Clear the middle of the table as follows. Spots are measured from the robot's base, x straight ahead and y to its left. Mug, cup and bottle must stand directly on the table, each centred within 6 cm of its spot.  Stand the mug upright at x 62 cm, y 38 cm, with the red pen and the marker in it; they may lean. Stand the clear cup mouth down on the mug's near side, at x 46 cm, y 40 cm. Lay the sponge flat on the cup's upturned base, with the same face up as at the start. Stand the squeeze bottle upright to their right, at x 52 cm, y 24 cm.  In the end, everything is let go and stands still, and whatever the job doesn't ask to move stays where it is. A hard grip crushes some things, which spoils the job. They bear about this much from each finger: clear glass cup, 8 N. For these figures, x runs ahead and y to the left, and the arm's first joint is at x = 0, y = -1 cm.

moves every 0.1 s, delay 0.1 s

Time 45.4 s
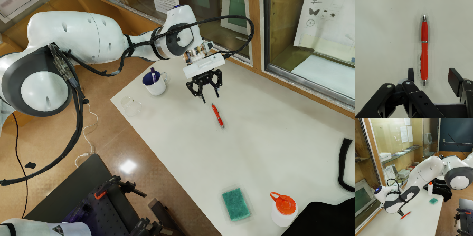C551 R478660380509593463403500475052e406543320

R498500501
R498500500
hold
hold
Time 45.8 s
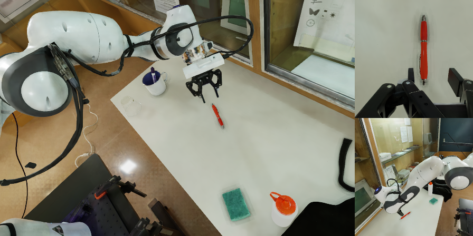C551 R477660380509593463403500476052e406543320

hold
R500508497
R501518495
R503531492
R505542490
R507541493
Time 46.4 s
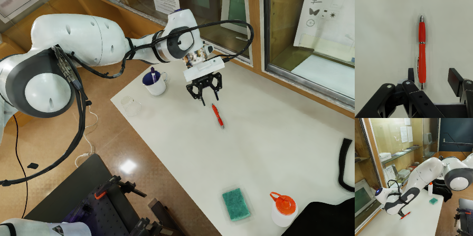C551 R476664378508592462403499476052e406545320

R508536496
R508524500
R508515503503500498500
R507508505503500498500
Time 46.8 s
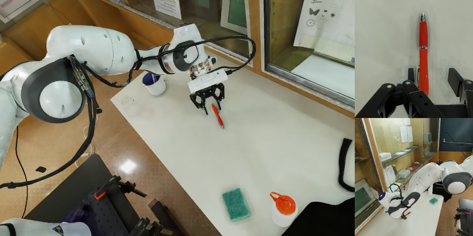C551 R477674375507592461403498476052e407550320

R507504506503500498500
R507503505
R506503505
R506504505
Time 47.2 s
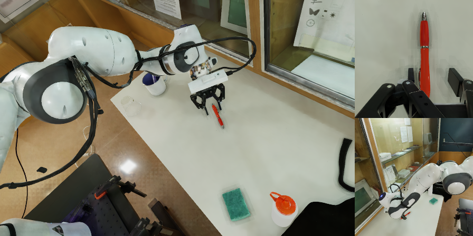C551 R477674375508592461403498477052e408551320

R506504504
R505503503502499499460
R504502501501499500460
R502501501500499500460
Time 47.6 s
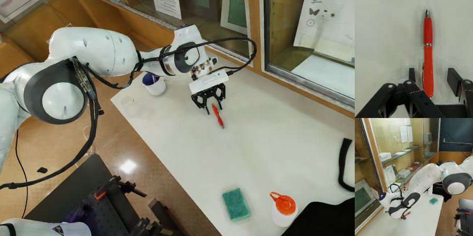C551 R478675376509593463403500476045e408551320

R501500501500499500460
R501500501500499500469
R500499500500499500478
R500493500500499500486
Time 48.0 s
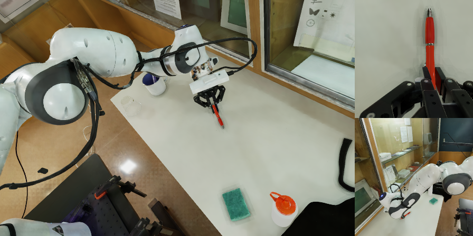C551 R478675376509593464403500476013e408551320

R500487499500499500488
R500474499499499500488
R499461498499499501488
R497459497
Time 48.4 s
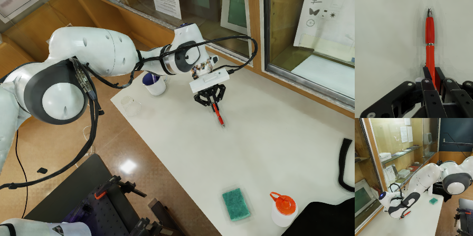C551 R480673377510593465403501476012e408550320

R494463493
R491474490497500502490
R489484488497500502490
R489490488497499503490
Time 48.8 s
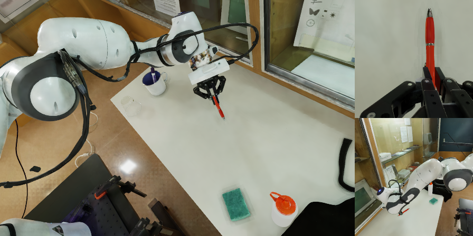C551 R481665379511593466403503476012e408546319

R489492488497499502490
R490492489497499502490
R490491490497499502490
R492491492497499502490
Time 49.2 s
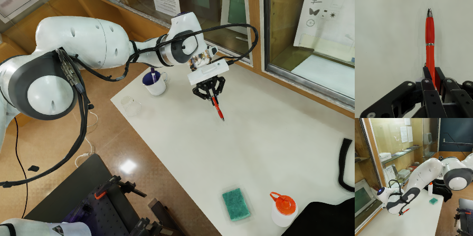C551 R480665378510593465403502476012e407545319

R494493493
R497496496
R499500498
R500502499
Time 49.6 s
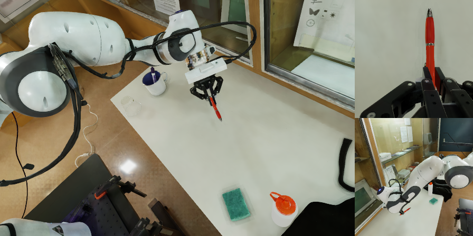C551 R478662376509593463403500476012e406542319

R501503500
R501502501
R501501502
R501501502
R501501502
R501501502
R501501502
R501501502
R498495505
R495489507501500501490
R476480520505497507490
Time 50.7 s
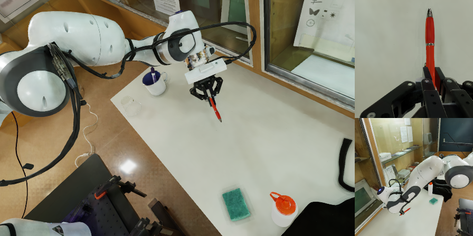C551 R478662376509592463403499475012e406541319

R458472530508494514490
R440467541514489523490
R429464546519485530490
R426463546524482533490
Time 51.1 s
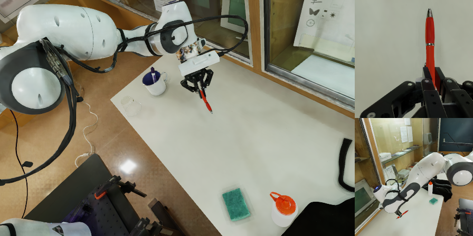C551 R467656387500596471406490467012e405538318

R427464544527481534490
R427464542529481533490
R427465542531481531490
R426465544533482529490
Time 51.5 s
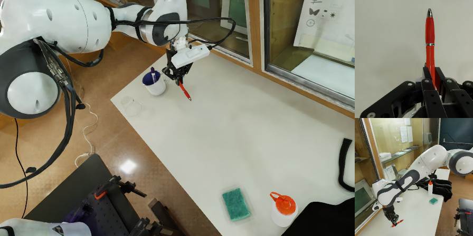C551 R448647400475596490420474447012e408532314

R427465546535483526490
R429465548538485523490
R431465549540487521490
R433469549538489518490
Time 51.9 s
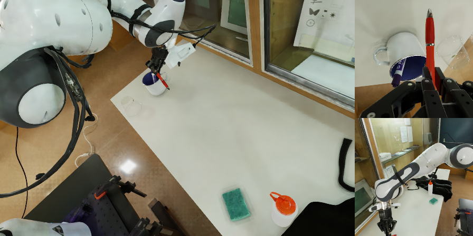C551 R422636417444582516444477421012e413530308

R435474549536492516490
R451500540526496511490
R466523531517499507490
R486541519509502504490
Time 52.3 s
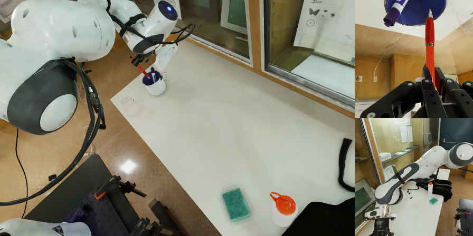C551 R402630429430565531456495410012e416533307

R500549512506503503490
R508543510504504502490
R512535510504504501490
R512523511503504500490
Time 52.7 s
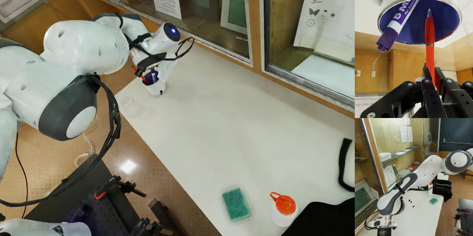C551 R398643430428561533457497410012e418541309

R511514511503503500490
R509506510502503499490
R508502510502502499490
R507500509502502499490
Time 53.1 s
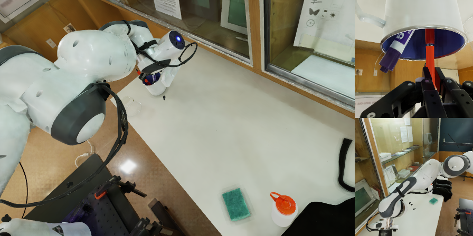C551 R399649430428560534456498410012e419546310

R507500508502502499490
R507500507501502499515
R506500507501502499515
R505501506501502499515
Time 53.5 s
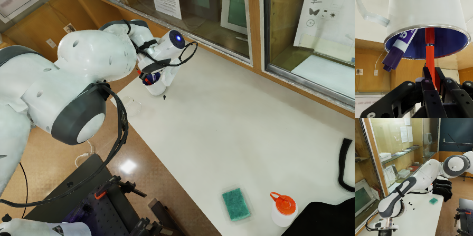C551 R399649431428560535456499410012e419547310

R504501504501502499508
R502502503
hold
hold
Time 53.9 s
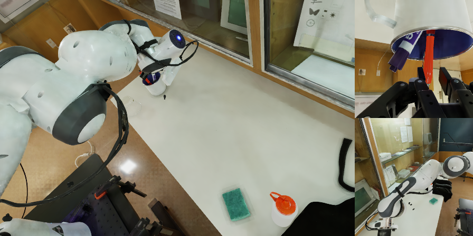C551 R401649432429560536454500411027e418547310

hold
hold
hold
hold
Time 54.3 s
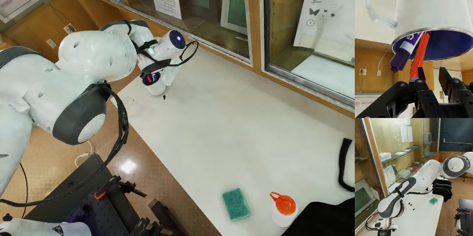C551 R401649432429560537454500411027e418547310

hold
hold
hold
hold
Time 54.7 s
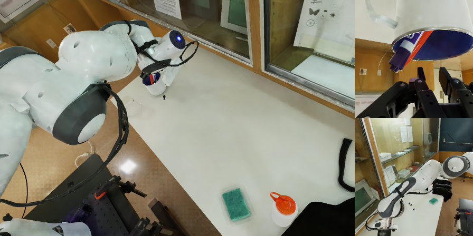C551 R401649433429560537454500411027e418547310

hold
R503493497
R506486496
R515470488
R523455480499500500500
